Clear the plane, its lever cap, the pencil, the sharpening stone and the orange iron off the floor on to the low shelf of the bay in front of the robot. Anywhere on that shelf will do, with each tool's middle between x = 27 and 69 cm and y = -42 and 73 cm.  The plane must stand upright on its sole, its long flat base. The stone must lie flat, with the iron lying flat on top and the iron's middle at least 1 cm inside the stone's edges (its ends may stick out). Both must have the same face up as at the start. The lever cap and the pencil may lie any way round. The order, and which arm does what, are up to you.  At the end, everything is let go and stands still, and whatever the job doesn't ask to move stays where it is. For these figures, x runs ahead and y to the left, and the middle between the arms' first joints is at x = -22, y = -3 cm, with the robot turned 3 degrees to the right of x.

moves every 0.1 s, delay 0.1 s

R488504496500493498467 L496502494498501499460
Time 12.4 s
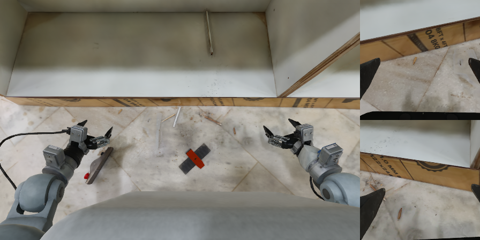C574 R590675298476557579596502528102e615586162 L423676299517558580597503477102e417593157

R475508491499487497467 L491504489496502497460
R470511489498483497475 L485507484494503496460
R471512490499482496492 L482508482493504496462
R475512491499481495500 L481509481492504496474
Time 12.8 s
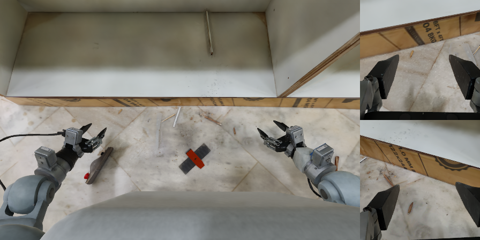C574 R579678295463559572588497548070e621584167 L419678294525562574596495472050e413590158

R476513490498481496500 L482509482492504495486
R478512492499481496500 L483509483491504495500
R479512492499482496500 L483509484491504495500
R480512492499482496500 L484508485492504495500
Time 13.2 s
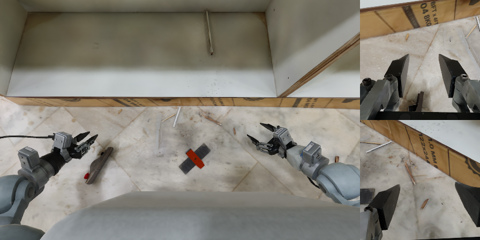C574 R570683291449563558571494570070e628584176 L414681287535568565593484467036e405586161

R480512493499481496500 L484509485492504495500
R481512494499481495500 L484509486491504495500
R482512494499482495500 L484509486491504495500
R482512493499482496500 L485509488492504495500
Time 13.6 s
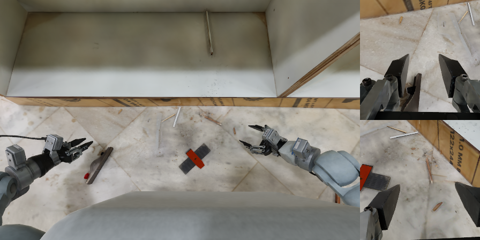C574 R561687288439567542550491586070e633586187 L409684282544572554589472464036e398583166

R483513493498482496500 L485509487492504494500
R484512495499481496500 L486509487492504494500
R484512495499481495500 L485510487491504495500
R484513495499482495500 L487510487491504495500
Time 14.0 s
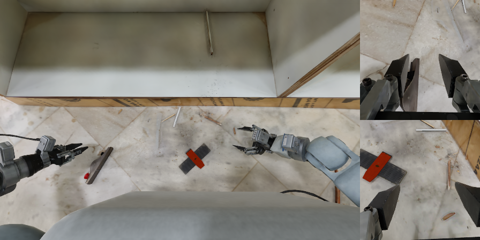C574 R555691285434571526528490596070e635590196 L405687277553573544584462462036e391581173

R483512495499482496500 L487510488492504495500
R482513495499482496500 L487511487492504495500
R482513495499482496500 L486511487492504494500
R482513495499482497500 L486511487492504494500
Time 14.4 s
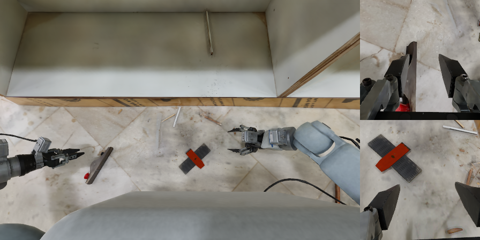C574 R547697282435576505498491600070e632599207 L401692271563572530577449461036e385581184

R482513495499482496500 L485512487491503495500
R482515495499482496500 L486513486491503495500
R481514495499481496500 L486514486492504495500
R482517494499481496500 L486516486492504495500
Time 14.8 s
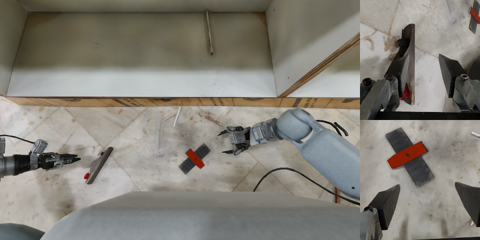C574 R540703279441580487471494595070e627607218 L397696265570569518570438463036e382584195

R481517495499482496500 L486517487491504495500e497515536
R481519493499482496500 L487519488492503495500e500517537
R480520493499482496500 L488521487493503496500
R488513496499489498500 L493514492495501498500
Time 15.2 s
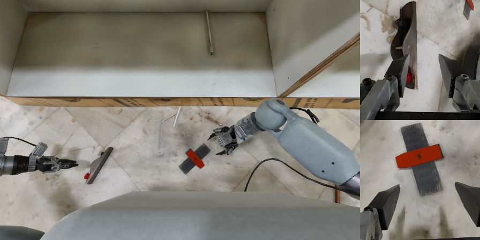C574 R533710277451583472446497584070e619615228 L393703260576565506562429466036e382590207

R491512497499492498500 L497510498
R494515496499491497500e491504521 L498507498499501500500
R488515494499491498500e490503523 L500508497e498500516
R493513496500493498500 L500507497498501499500
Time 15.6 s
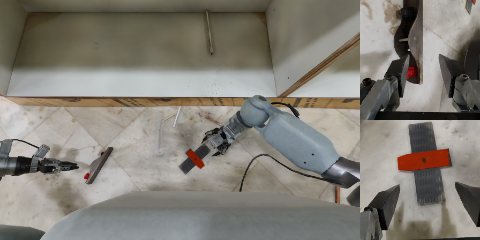C574 R529715275457583465437500577070e614618235 L393707259577564504561428467036e383594213

R496508498500496499500 L497505496
R497506499 L499503499
R498507499500499500500 L501503499
R497508498e499498509 L502504500
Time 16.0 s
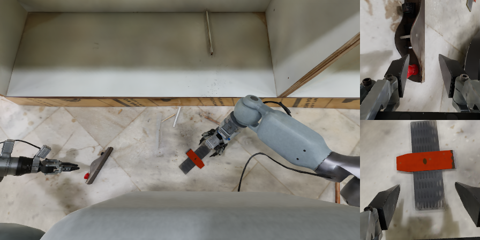C574 R527717275459584464434500575070e612619239 L393708258577564503561427468036e382594216

R497508498500499500500e500497510 L502504500
R500508498 L501504500
R500508498 L501504500e498497505
R498505499 L500502500e497496505
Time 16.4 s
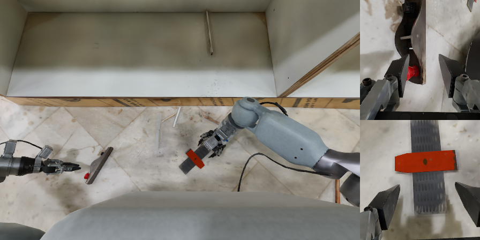C574 R526720274459584463433500575070e612618241 L394710258577563503561427468036e383595217

R499502500 L498501497
L498500499
hold
hold
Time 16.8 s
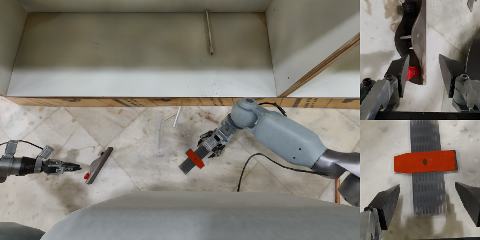C574 R526721274460584463433500574070e610619241 L393710258577564503561427468036e383595218

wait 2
R497506499500499500500 L507508500
R494512498 L515515500500499500500
R494513497 L520518500
R498511497 L517515500
R499509498 L513512500
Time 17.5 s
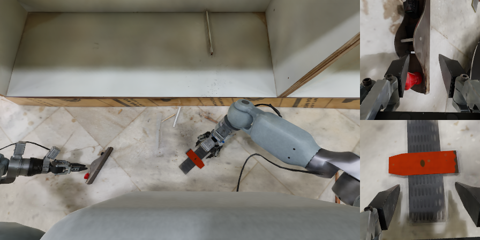C574 R524725274460584463433500574070e608620242 L399716258577564503561427469036e384597218

R499506498 L508508500
R499505497 L506507500
R499505498 L506507500e500500505
R499505497 L506507500e499499505
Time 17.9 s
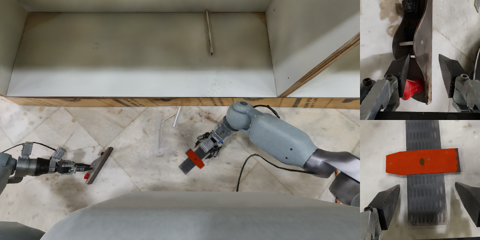C574 R524727273460584463433500574070e607621242 L402719258577564504561427469036e386599218

R499504498 L504506497
R499505497 L504506499
R499505497 L506506501
R499504497 L505504501
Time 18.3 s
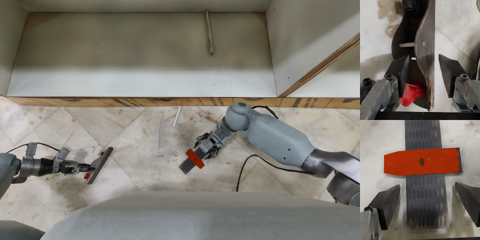C574 R523729273460584463433500574070e606621242 L404721258577564503561427469036e386600220

R500502498 L502502500
hold
hold
hold
R500501499500499500460 L500500500500500500463
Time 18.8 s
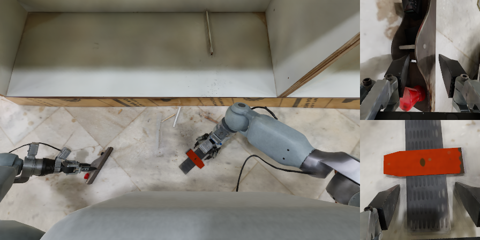C574 R523729272460584463433500574070e606622242 L404722258577564503561427469036e386600220

R500501500500499500460 L500500500500500500463
R500500500500500500460 L503499498500500500474
R500499501500500499460 L503501498501499502485
R500500501500500499460 L506500497500499502485
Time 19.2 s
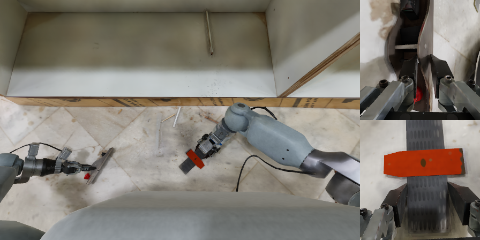C574 R523730272460584463432501574050e606622242 L406721257578563504561427469014e386599218

R500500501500500500460 L508500496500500501487
R500490502 L503493500501500501490
R500481503 L498484503
R498468511500502501490 L498474508e484473499
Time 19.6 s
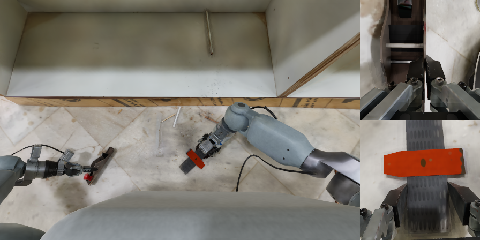C574 R523727272461584462432501574050e607621242 L407719256576565504562428469003e382594216

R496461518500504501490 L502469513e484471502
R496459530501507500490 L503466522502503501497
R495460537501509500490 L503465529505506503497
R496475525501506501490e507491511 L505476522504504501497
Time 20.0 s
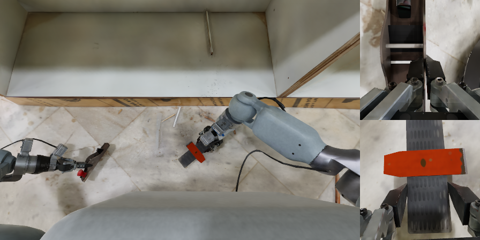C574 R522712282458584466439502579050e610618244 L406707263574567503564431465003e377584216

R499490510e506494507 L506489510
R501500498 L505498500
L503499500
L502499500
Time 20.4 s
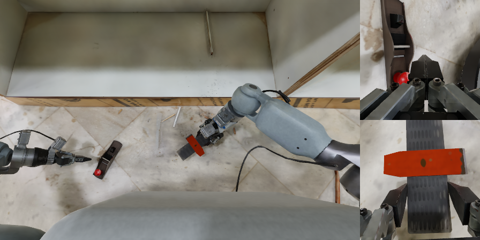C574 R522710285457584467441501581050e612617246 L407705266574567503563431464000e376580216

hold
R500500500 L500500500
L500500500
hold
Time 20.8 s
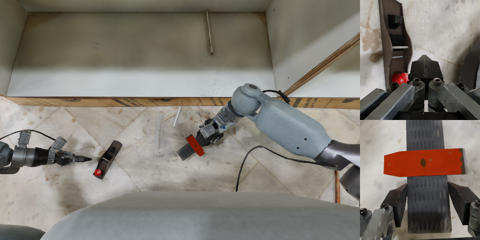C574 R522710284456584467441501581050e612616246 L408704266575566503563431464000e375578216

hold
R499493513500503500490 L502503499505499506540
R498486527500506500490 L504506497509498511540
R499489524501504500490 L508502492505500507540
R499492525501505500490 L511501493504500504540
R499492528500508500490e500493516 L505502498507499507535
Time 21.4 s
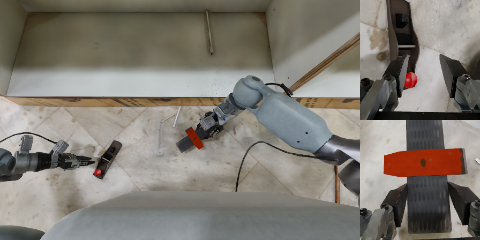C574 R522706292455584470446501584050e611616250 L408707266566574512572443460050e373571214

R498488539500510500490e499491520 L504502495507499508523
R502494526501506499490 L507500495504500504510
R501496524500507499490 L507501496504500504500
R498494529500509500490 L503503499506499507500
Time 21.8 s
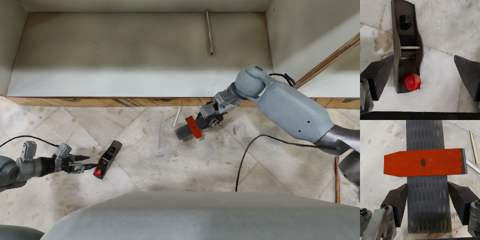C574 R521703303452584475455501589050e610614255 L408707265558579520578454456073e371564214

R497491540501511500490 L505503496506499508500
R499495527500507500490e498495512 L506501495504499505500
R499496526500507500490e498495513 L506501496504499505500
R501497531500510499490 L503503498506499507500
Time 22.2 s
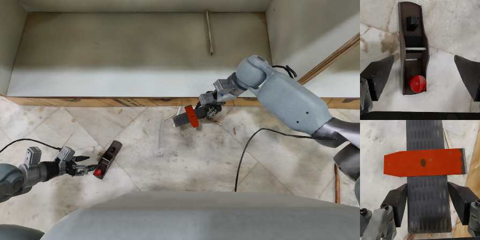C574 R520700315449584480466501594050e608613259 L408708265549583528583466455073e371560215

R499495539500512500490 L506503496507499508500
R498496526500507500490 L506501495504500504500
R500498527501507500490 L506501495503500504500
R499499532500509500490 L501503499506499507500
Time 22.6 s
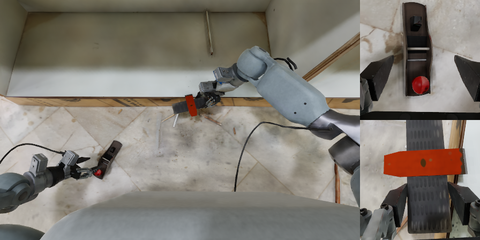C574 R519699325447584486476501597050e605613262 L409709264541585534586477454073e371558215

R498497540500511500490 L506504497507498508500
R499497527501507500490 L506503496504499504500
R500500525501506500490 L507503497504499504500
R500502528500506500490 L502504500506499508500
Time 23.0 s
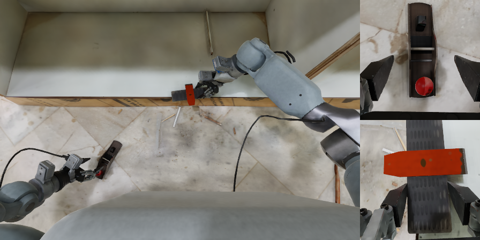C574 R518698338446584493487501599050e600613267 L408711264531585543589491454073e371559214

R499500531500507500490 L507504497505499506500
R500500524500505500490 L506503497504499504500
R501503518500503500490 L503506500503499503500
R501504516 L504509499
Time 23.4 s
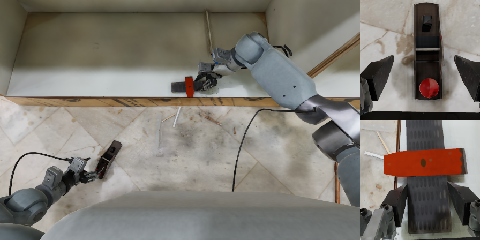C574 R518699347446584496494501600050e596612271 L410712263524584548590500455073e371562212

R501503514 L502509501
R501502511 L499507502
R500502509500501500490 L500506502
R500505507 L500503501
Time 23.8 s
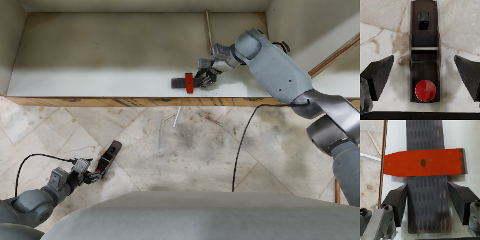C574 R517700351445584496495501600050e592612274 L411716263523584548590500456073e372565210

R500506506
R501507505
R502505504
R502503503
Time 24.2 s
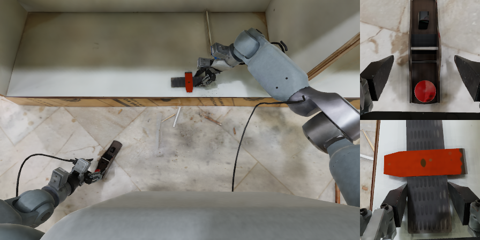C574 R517702353445583496495501600050e590611276 L411716263523584548590500456073e372566209

R501501502
hold
hold
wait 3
R500500500500500500517
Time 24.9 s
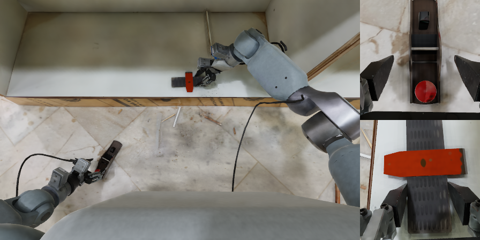C574 R517702353445584497495501600050e590611276 L411716263523584548590500456073e372566209

R500500500500500500517
R500500500500500500515
R500500500500500500506
hold
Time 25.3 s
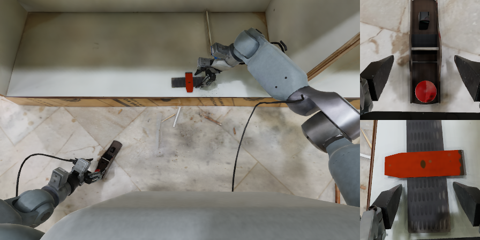C574 R517702353445584497495501600065e590611276 L411716263523584548590500456073e372566209

hold
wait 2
R506492499
R512483498
R524475490500503499500
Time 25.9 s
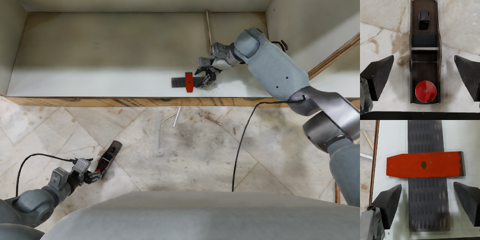C574 R519699353445584497495501600066e594611274 L411716263523584548590501456073e372566209

R530473482500506498500
R528481473499507497500
R521489470499507498500
R517495469500507498500
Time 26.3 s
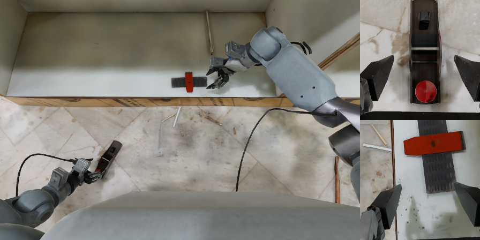C574 R531691345448586501505502600066e607610264 L411716263523584548590501456073e372566209

R518502469500508497500
R515506467499508497500
R515509466499508497500
R514514468499509497500
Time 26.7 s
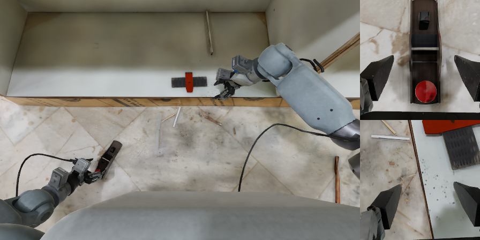C574 R538693333453588507517501598066e616611251 L411716263523584548590501456073e372566209

R512518469499509497500
R510520469498509497500
R509524472498509497500
R507528475499509497500
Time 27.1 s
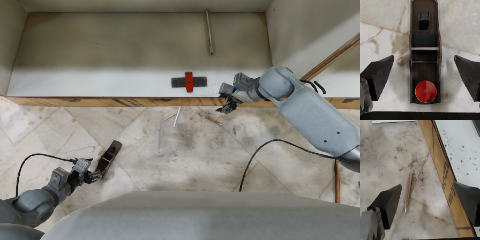C574 R542701322459590512530501595066e619613239 L411716263523584548590501456073e372566209

R506529476499508497500
R502517484499504499500
R501516491499503499500
R502518496500504499500
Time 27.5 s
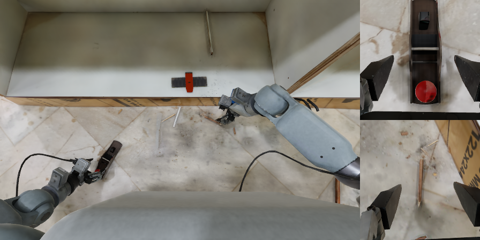C574 R543709316462591514537501593066e618615232 L411716263523584548590501456073e372566209

R501521492499504499500
R503518493499503499500
R502514496499502499500
R502512497e491507494
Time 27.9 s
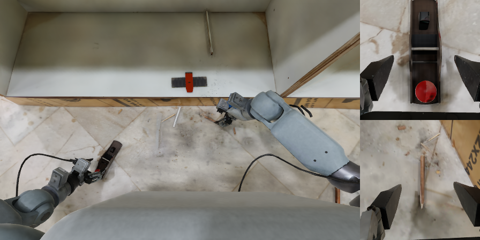C574 R543715314463592516541501591066e615618230 L411716263523584548590501456073e372566209

R501510498e491507495
R500509497
R502509498
R501510499
